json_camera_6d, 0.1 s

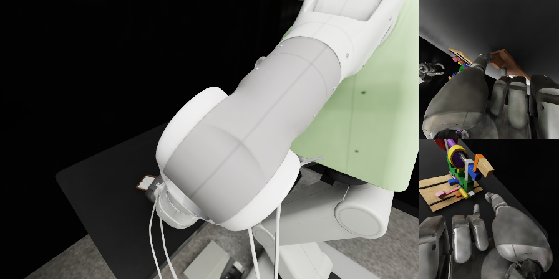R 126 -193 973, -95 30 11, -31 -94 -14, 29, tips -46 -77 197, -44 -113 198, -24 -79 96, -4 -83 91, 16 -88 80. L -125 178 688, 15 43 89, -95 -18 24, 38, tips -47 71 198, -45 118 198, -25 76 99, -5 79 94, 14 82 85. Camera 564, 0 -82 -57
{"right": {"position": [0.126, -0.193, 0.973], "rotation": [-0.057, 0.167, -0.984, -0.314, -0.939, -0.141], "gripper": 0.029, "thumb": [-0.046, -0.077, 0.197], "index": [-0.044, -0.113, 0.198], "middle": [-0.024, -0.079, 0.096], "ring": [-0.004, -0.083, 0.091], "little": [0.016, -0.088, 0.080]}, "left": {"position": [-0.125, 0.178, 0.688], "rotation": [-0.264, 0.886, -0.382, -0.953, -0.179, 0.244], "gripper": 0.038, "thumb": [-0.047, 0.071, 0.198], "index": [-0.045, 0.118, 0.198], "middle": [-0.025, 0.076, 0.099], "ring": [-0.005, 0.079, 0.094], "little": [0.014, 0.082, 0.085]}}

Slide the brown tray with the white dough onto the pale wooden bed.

{"right": {"position": [0.126, -0.193, 0.973], "rotation": [-0.057, 0.165, -0.985, -0.313, -0.939, -0.139], "gripper": 0.031, "thumb": [-0.046, -0.077, 0.197], "index": [-0.043, -0.113, 0.197], "middle": [-0.024, -0.079, 0.096], "ring": [-0.004, -0.083, 0.091], "little": [0.016, -0.088, 0.080]}, "left": {"position": [-0.124, 0.180, 0.691], "rotation": [-0.264, 0.885, -0.383, -0.953, -0.178, 0.246], "gripper": 0.040, "thumb": [-0.046, 0.071, 0.198], "index": [-0.045, 0.117, 0.198], "middle": [-0.025, 0.076, 0.099], "ring": [-0.005, 0.079, 0.094], "little": [0.014, 0.082, 0.085]}}
